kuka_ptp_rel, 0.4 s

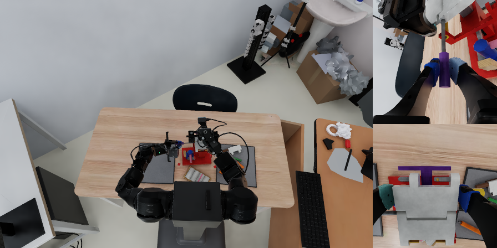R joints 48 5 -43 65 24 -31 -77, 393 -38 160, 35 1 -94, 5 -100 0, 76. L joints -29 -37 41 64 29 -20 -45, 350 80 161, 42 -83 -36, -69 -3 -72, 12. Camera -111 17 1246, 47 2 -88, 2 -100 -2

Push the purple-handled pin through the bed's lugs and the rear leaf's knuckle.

R: GRIP(35.3)
L: PTP_REL {A1 -0.38, A2 0.89, A3 0.32, A4 0.61, A5 -0.17, A6 -0.47, A7 1.46}
L: GRIP(0.0)
